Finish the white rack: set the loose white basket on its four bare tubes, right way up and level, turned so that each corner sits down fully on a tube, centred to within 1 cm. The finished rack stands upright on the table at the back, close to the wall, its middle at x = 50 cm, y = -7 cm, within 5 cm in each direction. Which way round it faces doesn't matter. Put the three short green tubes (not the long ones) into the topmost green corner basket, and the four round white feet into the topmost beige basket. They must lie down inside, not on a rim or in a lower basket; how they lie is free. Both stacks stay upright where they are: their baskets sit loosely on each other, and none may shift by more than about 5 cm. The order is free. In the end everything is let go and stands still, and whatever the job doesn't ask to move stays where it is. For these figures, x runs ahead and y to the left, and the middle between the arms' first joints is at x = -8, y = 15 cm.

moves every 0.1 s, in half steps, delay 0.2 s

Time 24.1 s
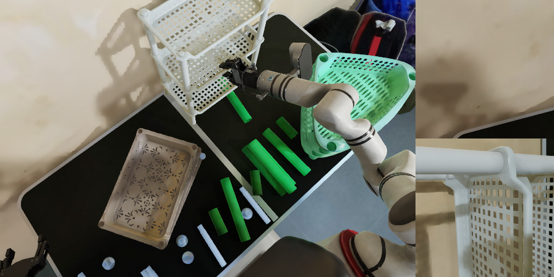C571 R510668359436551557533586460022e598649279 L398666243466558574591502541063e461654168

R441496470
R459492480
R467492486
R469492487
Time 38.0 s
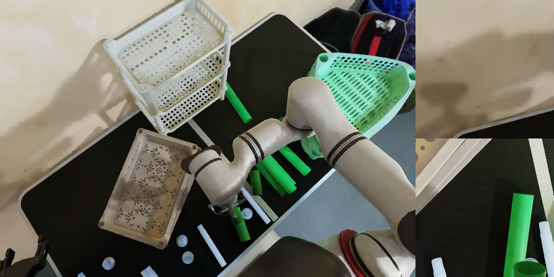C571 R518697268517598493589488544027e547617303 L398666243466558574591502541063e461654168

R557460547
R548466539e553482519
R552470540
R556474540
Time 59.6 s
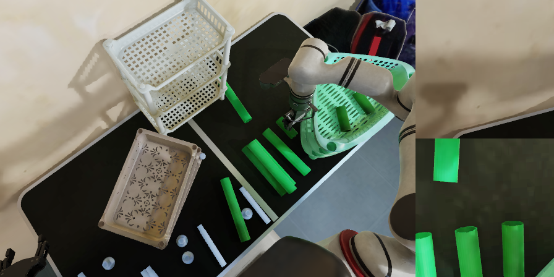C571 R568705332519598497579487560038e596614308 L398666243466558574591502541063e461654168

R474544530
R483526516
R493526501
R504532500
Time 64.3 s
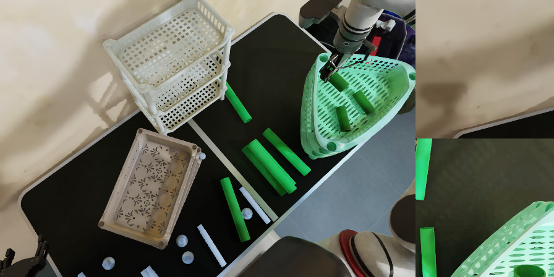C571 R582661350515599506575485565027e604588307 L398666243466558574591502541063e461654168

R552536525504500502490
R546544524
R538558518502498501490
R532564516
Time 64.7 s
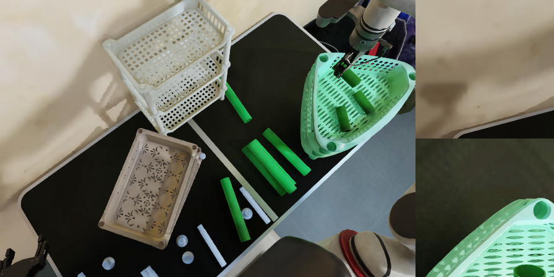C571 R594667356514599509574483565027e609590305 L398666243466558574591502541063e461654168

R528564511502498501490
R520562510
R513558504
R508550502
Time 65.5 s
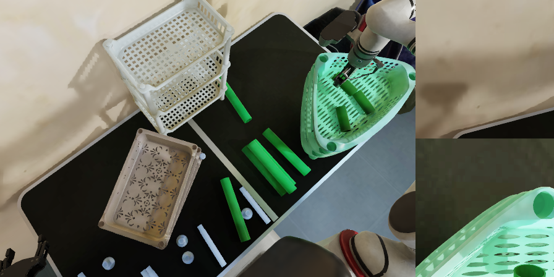C571 R602688360513598512574482565027e612601303 L398666243466558574591502541063e461654168

R500518500
R500516500
R500516500
R502518501
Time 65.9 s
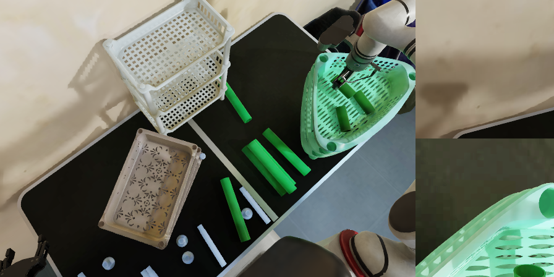C571 R603692360513598512574482565027e612603303 L398666243466558574591502541063e461654168

R502516501
R500508500500500500520
R498502499500500500520
R498502499500500500516
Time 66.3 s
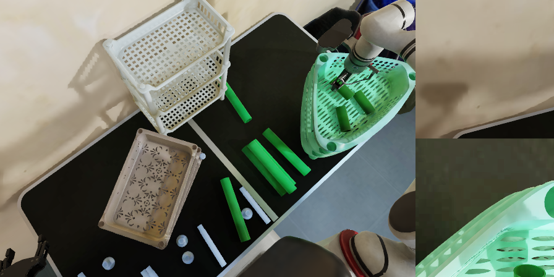C571 R603695360513598512574482565028e612605303 L398666243466558574591502541063e461654168

hold
hold
hold
hold
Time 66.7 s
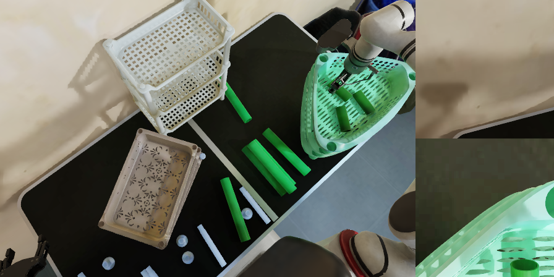C571 R603695360513598512574482565045e612604302 L398666243466558574591502541063e461654168

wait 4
R498454499
R496410498
R493408492500494500489
R482432478497488501489
R473458458496488500493
R471472450496488500500
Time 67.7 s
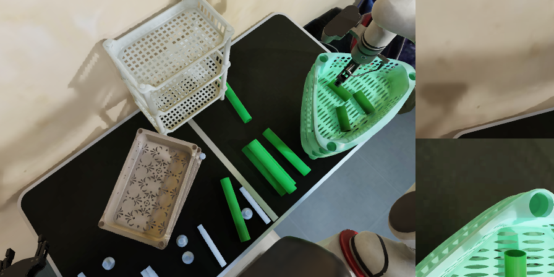C571 R601682359513598512572483567042e613598302 L398666243466558574591502541063e461654168

R465484443496486500500
R465490443496486500500
R465494443496484500500
R464498445496484500500
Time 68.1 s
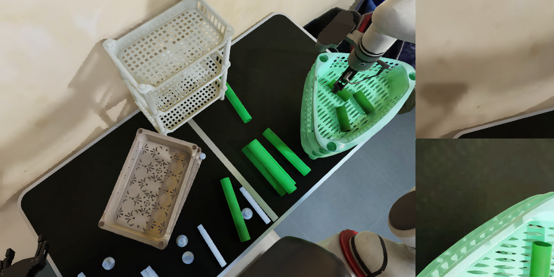C571 R593676348511599510565485575035e617593299 L398666243466558574591502541063e461654168

R463500442495482502500
R464502445495482502500
R464504445494482499500e499514502
R461506443493480501500e496518505
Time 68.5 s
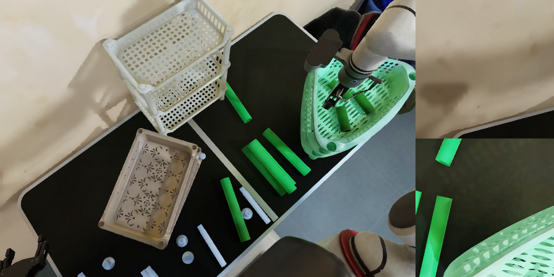C571 R584676336508599508555489583035e618592298 L398666243466558574591502541063e461654168

R458506444495478502500
R460506445495478502500
R457508442492476503500
R458510444492478503500
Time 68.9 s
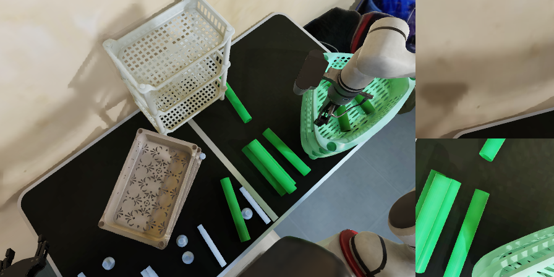C571 R577677325507600505542492590035e618595299 L398666243466558574591502541063e461654168

R458510444493476501500
R457510442493474501500
R458510444492476503500
R457512446492476503500
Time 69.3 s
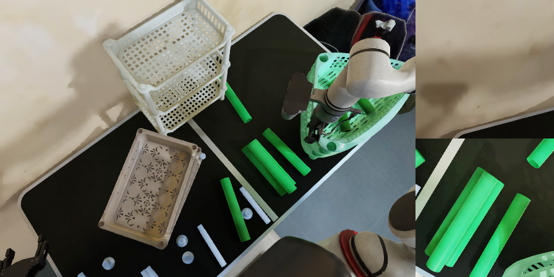C571 R568679313505600501527497596035e614598301 L398666243466558574591502541063e461654168

R456512443493476501500
R457512446495476502500
R452514452494476504500
R448518455495478502500
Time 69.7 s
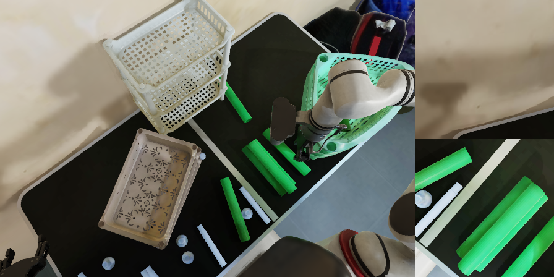C571 R560682301504600497510503599035e608602305 L398666243466558574591502541063e461654168

R447518459495478502500
R448518455495478502500
R450520452495480502500
R452520452495482502500e439542506
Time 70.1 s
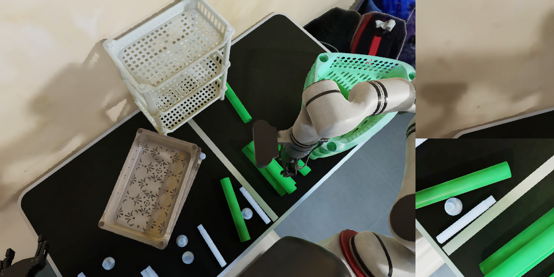C571 R550686292504600493495507600035e597608309 L398666243466558574591502541063e461654168

R457524451495484502500e442544501
R462528446495484502500
R465526448497484501500
R476514471499490502500
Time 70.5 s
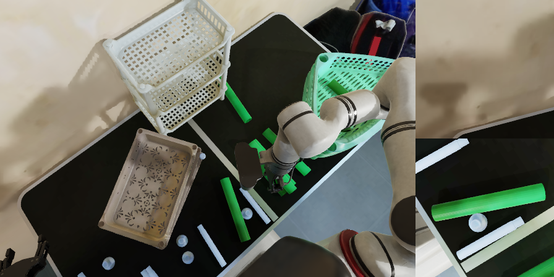C571 R541691282504599490483511598035e585616310 L398666243466558574591502541063e461654168

R484514474497492501500
R489520472497492501500
R486520469497492501500
R491514478
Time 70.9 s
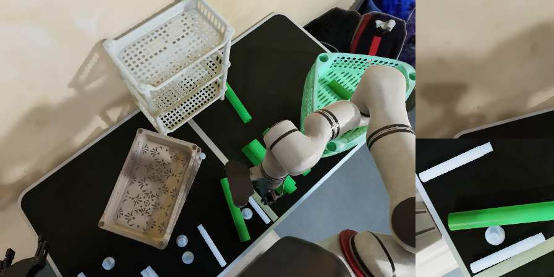C571 R537695275504599488476512596035e578621310 L398666243466558574591502541063e461654168

R494514484500496500500
R496514489
R496512489499496502500
R497512492
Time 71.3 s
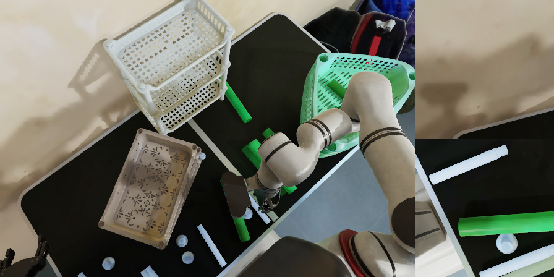C571 R535698270504599488473513595035e575624308 L398666243466558574591502541063e461654168

R500512491498496499500
R500512491
R499512493
R500506496
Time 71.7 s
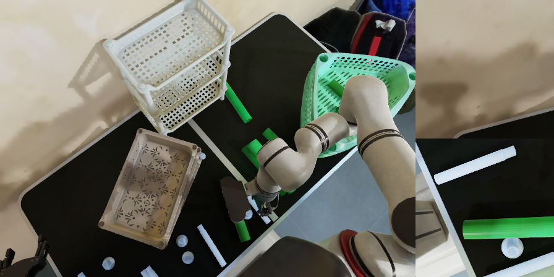C571 R535700268504599487471513595035e574626307 L398666243466558574591502541063e461654168

hold
hold
hold
R489528495
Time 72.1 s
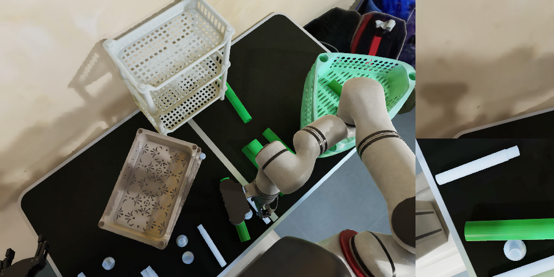C571 R535701268504599487470514595035e574627306 L398666243466558574591502541063e461654168

R477554487
R474556481
R482532487
R495528493
R502534496
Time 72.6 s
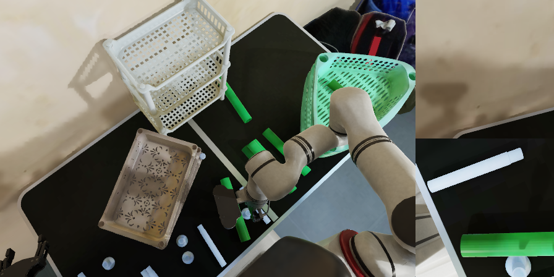C571 R531710266504599487471513595035e571631304 L398666243466558574591502541063e461654168

R503534495
R500528496
R502522496
R502518496
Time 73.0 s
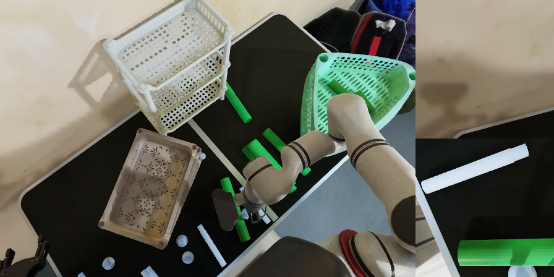C571 R531717264504599487470514595035e572634302 L398666243466558574591502541063e461654168

R501516498
R501514498
R501514498
R502514496
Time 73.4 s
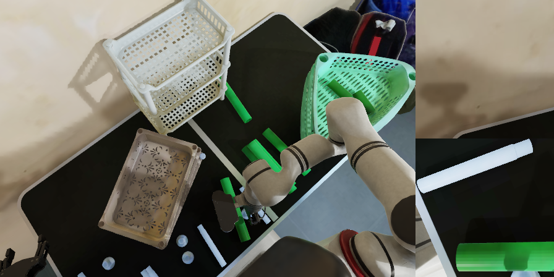C571 R531720264504599487471514595035e572636301 L398666243466558574591502541063e461654168

R501510498
R500504500500498500465
R500500500500498500465
R502500501500500500480
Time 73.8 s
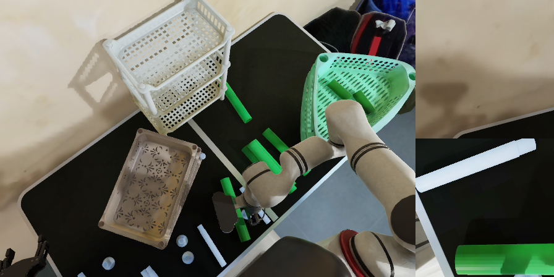C571 R531722263504599487471514595035e573637300 L398666243466558574591502541063e461654168

R502500501500500500483
R500500500500500500483
R502500501500500500483
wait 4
R505472503
R509442504
R487418509502504501490
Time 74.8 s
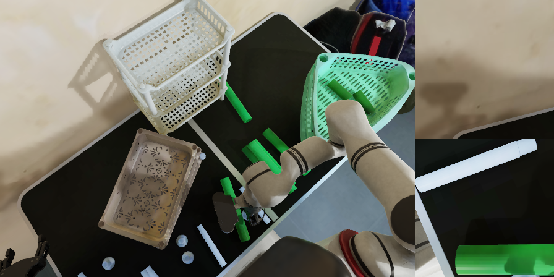C571 R531721263504599487470514594017e572636300 L398666243466558574591502541063e461654168

R466406510505510503490
R440410518506514505490
R430418526506516505490
R430438526506516505490
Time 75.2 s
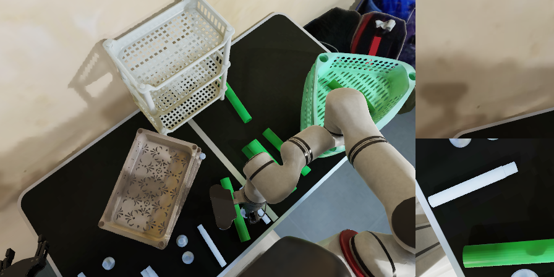C571 R528707264502599488476512596017e569631304 L398666243466558574591502541063e461654168

R439456521505512504490
R445466518503512504490e461486494
R441472516503514504490e460490490
R437478516505516504490
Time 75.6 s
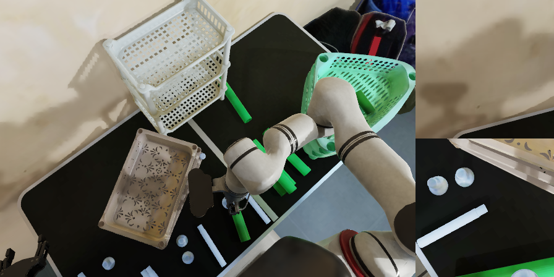C571 R513693270497600492488508599017e557623305 L398666243466558574591502541063e461654168

R436478518504514506490
R433484519504512506490
R431488520505514504490
R432490516505514504490
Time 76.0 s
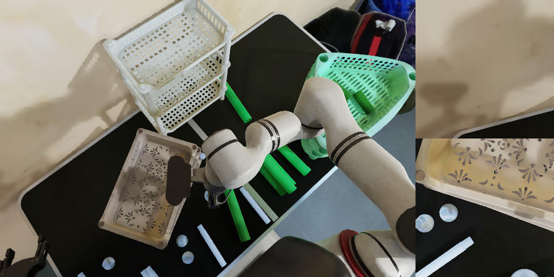C571 R500688275493600495500505600017e549621303 L398666243466558574591502541063e461654168

R432494516505512504490
R431500518505512504490
R431502518502510505490
R435510515503508504490
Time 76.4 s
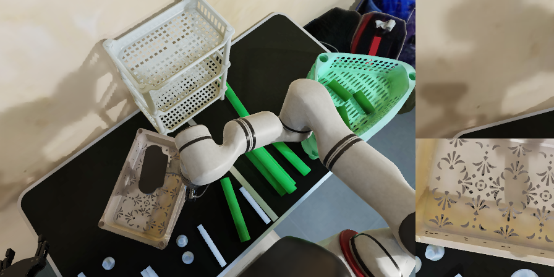C571 R487687279490599499511502599017e541617300 L398666243466558574591502541063e461654168

R437516516503510504490
R444526511503508504490
R455532510503506504490
R467526504
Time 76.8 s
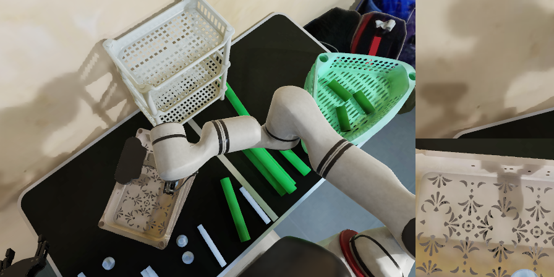C571 R474690284487599502519501598017e534615295 L398666243466558574591502541063e461654168

R478524500
R485524499500500500490
R489522499
R489516499
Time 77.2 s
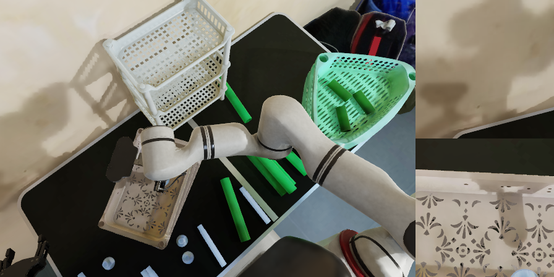C571 R468696286486599503521500598017e531616291 L398666243466558574591502541063e461654168

R492514498
R492512498
R492512498
R493512497
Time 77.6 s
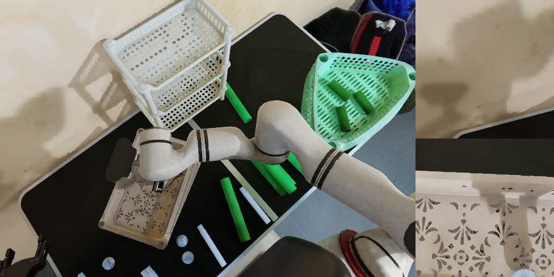C571 R466699286486599503521500598017e529617289 L398666243466558574591502541063e461654168

R496512498
R496506498500500500517
R498502499500500500517
R499500497500500500514
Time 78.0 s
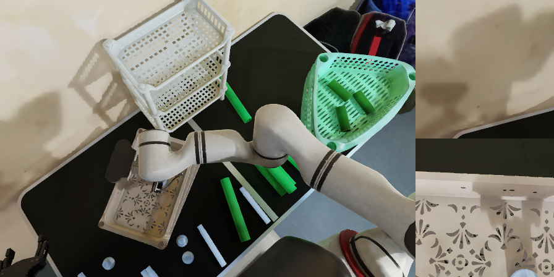C571 R465701286486599503521500598017e529618288 L398666243466558574591502541063e461654168

hold
hold
hold
hold
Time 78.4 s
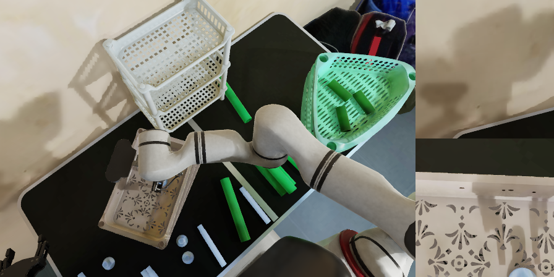C571 R465702286486599503521500598033e528617288 L398666243466558574591502541063e461654168

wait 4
R501470498 L515520483494506499483
R503440499 L529538467487512498483
R500424504 L534548457485514495490
R501456507 L519528474493508497500
R518462509503508504500 L515524478492506498500
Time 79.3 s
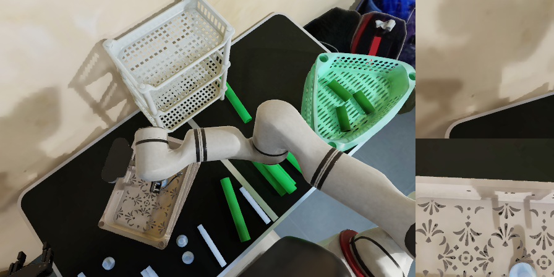C571 R465694285487599503521500598033e529615290 L402671239471563572594503535047e462654165

R540454510503518504500 L520528476487510498500
R546452520504518502500 L522532473487512496500e493490468
R554472526504518502500 L522532473486514498500e491486469
R565488527501520503500 L522532468483514498500
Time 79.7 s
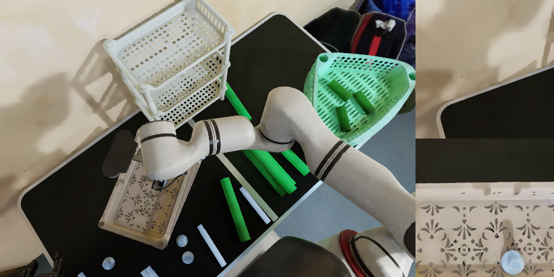C571 R469686286485599505527500596033e531612294 L405676235476567570595504530047e463654162

R569498531501520503500 L523532471484514497500
R567502537503518504500 L522532473484516497500
R568506539503520504500 L523532471484516497500
R566506538502520501500 L523530471484516497500
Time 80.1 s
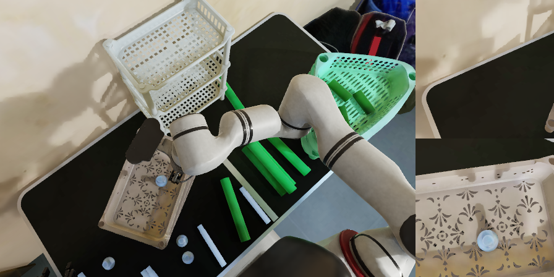C571 R482681290483598509541499591033e542615302 L411683229485576563598505517047e461651157

R566506538502520501500 L522532473484514497500
R565506540503520504500 L522532473484514497500
R565508540503520504500 L522532473484514497500
R565506540503520504500 L526542470484514497500
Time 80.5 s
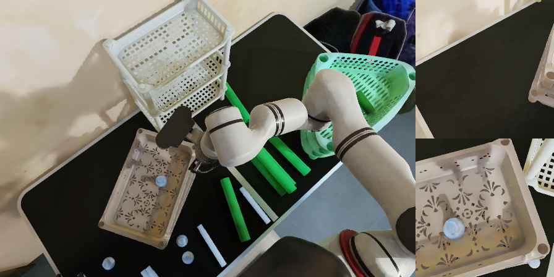C571 R493682296482598512552499585033e553618306 L415689224493582556600504507047e459650155

R567506541504520502500 L531550468484516497500
R561508538502518501500 L531550468485514495500
R539506525500512500500 L520532481490508497500
R532504520502510501500 L511518492
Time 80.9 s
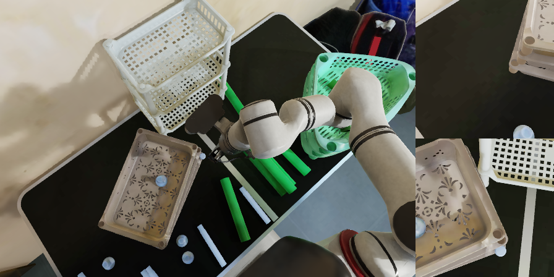C571 R507683305481597517564499577033e567621309 L421699217501589546600502494047e458649154

R531502519501510503500 L505512498498502499500
R532504520502510501500 L504512500
R527502517502508501500 L504510502498502499500
R523502513500506500500 L504508502
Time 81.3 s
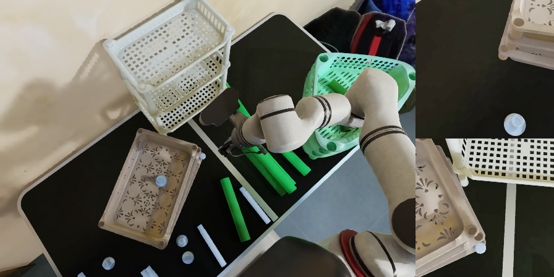C571 R514684308481596519570500572033e575622309 L423703216503591542600501491047e459649153

R519502511500506500500 L502506501497502501500
R514502509 L502506501
R514502509500504500500 L504504502
R515502510500506500500 L502504501
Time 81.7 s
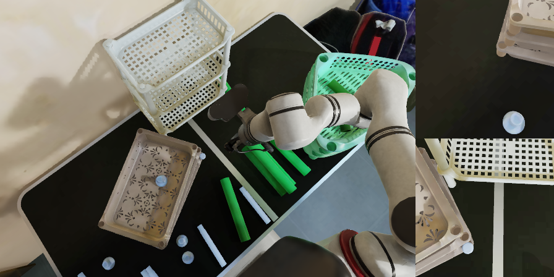C571 R517684311482596520572499569033e579622309 L424704215504591541599500490047e460650154

R516502508 L502506501498502499500
R511502505 L502504501
R505502503
hold
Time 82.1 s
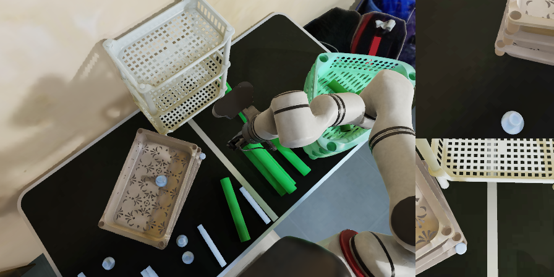C571 R520684312482596521574500567033e581622309 L424705216504591540599500489047e460650154

hold
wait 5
L503520521
L507538546
L510540554
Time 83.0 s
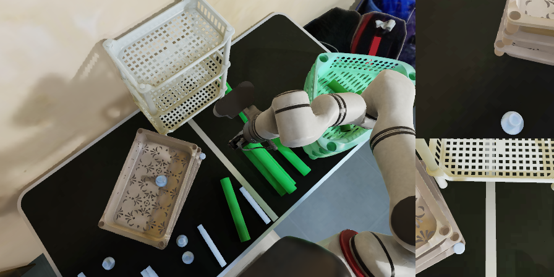C571 R520684312482596521574500567033e582622309 L424706216504592540599500489047e460650155

L505522531
L502524519
L501530516
L505530518
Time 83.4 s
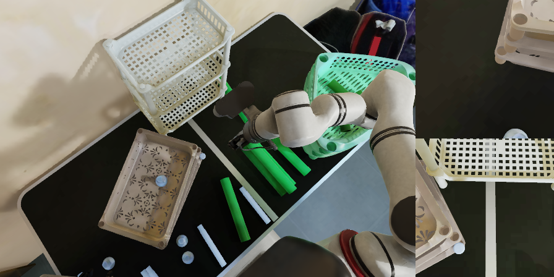C571 R520684312482596521574500567033e582622309 L425713223504592540599500489047e461652160

L504524515
L503520512
L502516510
L500514509
